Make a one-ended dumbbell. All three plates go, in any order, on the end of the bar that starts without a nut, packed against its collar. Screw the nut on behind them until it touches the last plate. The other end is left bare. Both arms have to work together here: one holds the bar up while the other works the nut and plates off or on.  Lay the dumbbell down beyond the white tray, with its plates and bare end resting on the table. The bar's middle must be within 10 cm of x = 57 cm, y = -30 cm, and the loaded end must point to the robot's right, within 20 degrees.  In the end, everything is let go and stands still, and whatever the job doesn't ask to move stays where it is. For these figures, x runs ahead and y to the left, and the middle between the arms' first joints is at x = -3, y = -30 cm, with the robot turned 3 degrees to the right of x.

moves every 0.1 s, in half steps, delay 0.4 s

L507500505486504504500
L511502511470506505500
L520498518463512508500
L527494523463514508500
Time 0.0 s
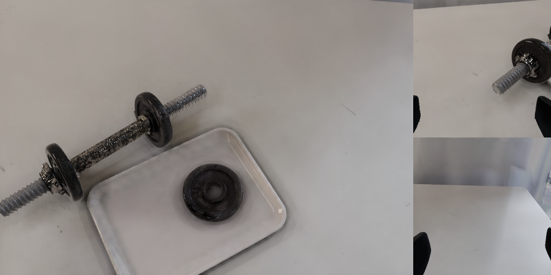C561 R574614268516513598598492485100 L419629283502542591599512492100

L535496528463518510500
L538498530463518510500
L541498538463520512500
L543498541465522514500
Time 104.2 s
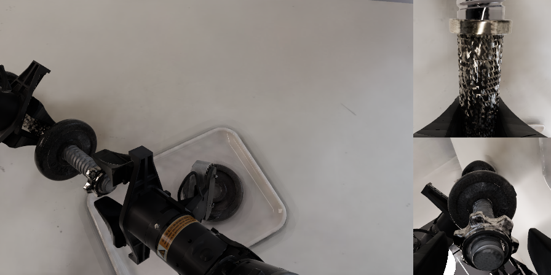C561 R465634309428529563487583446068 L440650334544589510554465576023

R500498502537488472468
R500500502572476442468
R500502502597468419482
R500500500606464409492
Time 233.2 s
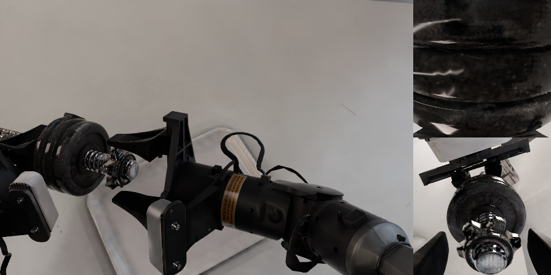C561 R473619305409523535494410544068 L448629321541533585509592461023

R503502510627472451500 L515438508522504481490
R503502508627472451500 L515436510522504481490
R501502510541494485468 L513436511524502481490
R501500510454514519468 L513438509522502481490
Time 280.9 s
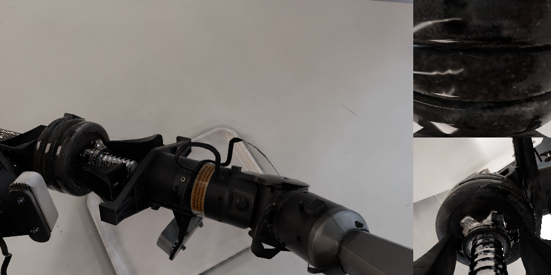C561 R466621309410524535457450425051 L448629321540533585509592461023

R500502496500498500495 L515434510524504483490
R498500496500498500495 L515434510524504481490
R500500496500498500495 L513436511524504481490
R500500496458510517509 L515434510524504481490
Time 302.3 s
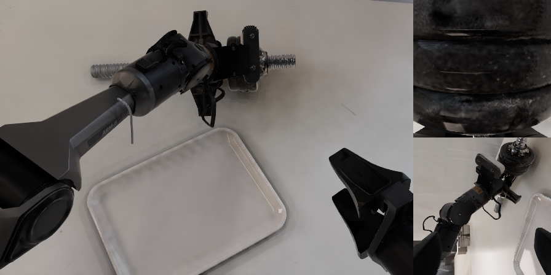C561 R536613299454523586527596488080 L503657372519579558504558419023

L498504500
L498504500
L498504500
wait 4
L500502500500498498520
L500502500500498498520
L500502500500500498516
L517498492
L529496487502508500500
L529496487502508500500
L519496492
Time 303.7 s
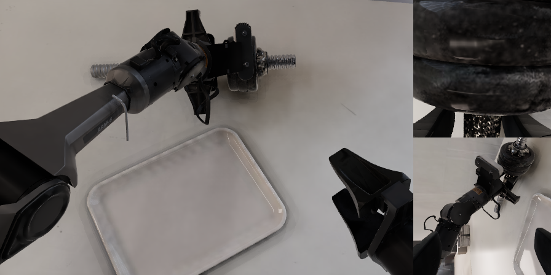C561 R536613299454523586527596488080 L498658374517580558508557418041

L500482486502502500514
L486468479500500500514
L481456472500500500506
L480450470
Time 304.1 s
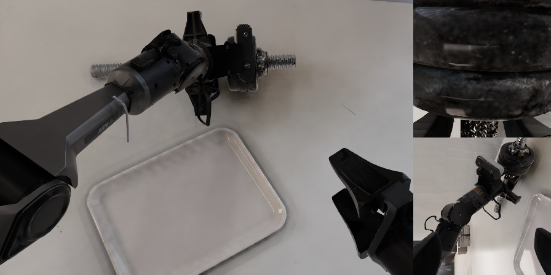C561 R536613299454523586527596488080 L501658373519580558506558418042

L473444461
L468442451
L459434440
L456428433
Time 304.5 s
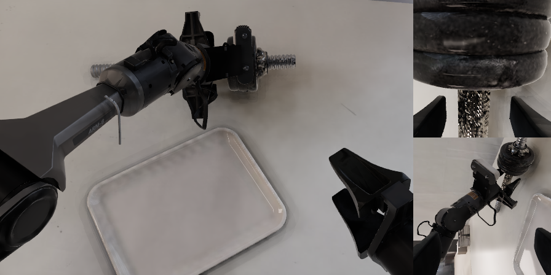C561 R536613299454523586527596488080 L499653368519580557505557418055

L454426429
L451426427
L469452453
L484476480
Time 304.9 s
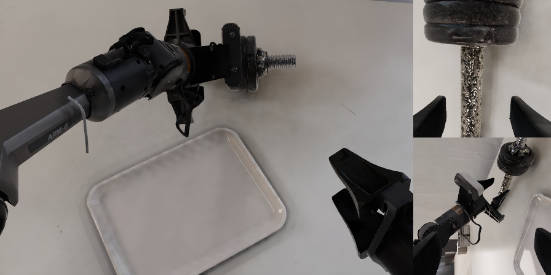C561 R536613299454523586527596488080 L493642358519580557505557418055

L493496495
L494504497
L496504498
L496502498
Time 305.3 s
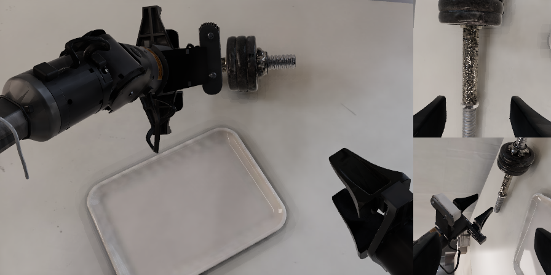C561 R536613299454523586527596488080 L488632350520579558506558419055

hold
hold
hold
hold
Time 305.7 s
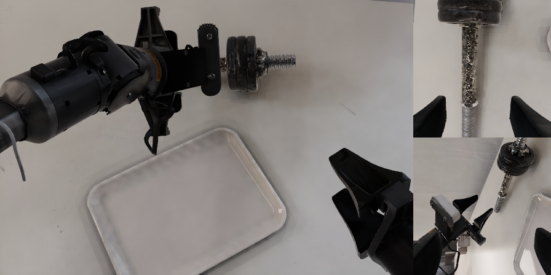C561 R536613299454523586527596488080 L487632349520579558506558419055

hold
hold
hold
hold
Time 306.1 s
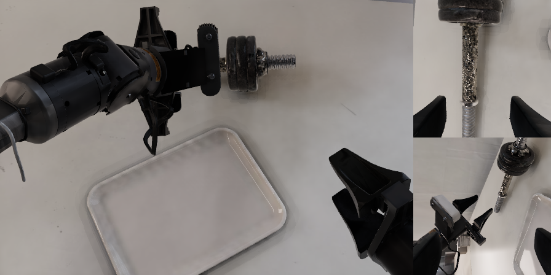C561 R536613299454523586527596488080 L487632349520579558506558419055

hold
hold
hold
hold
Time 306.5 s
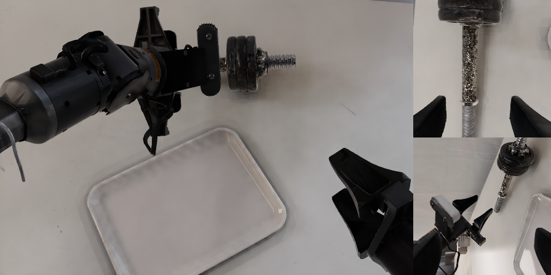C561 R536613299454523586527596488080 L487632349520579558506558419055

hold
hold
hold
hold
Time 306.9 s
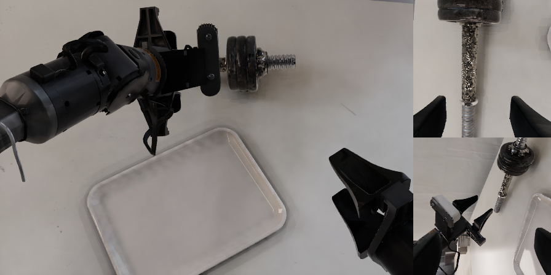C561 R536613299454523586527596488080 L487632349520579558506558419055

done
